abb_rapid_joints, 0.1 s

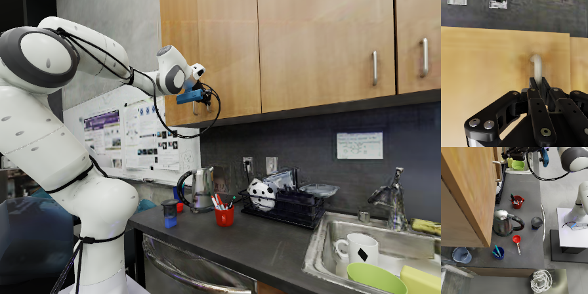R joints 5 -35 0 -126 7 156 -11, 548 57 596, 89 15 -42, -17 99 -1, 11. Camera -184 -547 377, 81 59 -2, 59 -81 -4
MoveAbsJ [5.5,-35.2,0.2,-125.8,7.3,155.6,-11.0], vmax, fine, tool0;
g_MoveTo 10.9;

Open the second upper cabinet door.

MoveAbsJ [10.2,-49.1,-5.9,-133.7,9.3,149.7,-17.8], vmax, fine, tool0;
g_MoveTo 0.4;
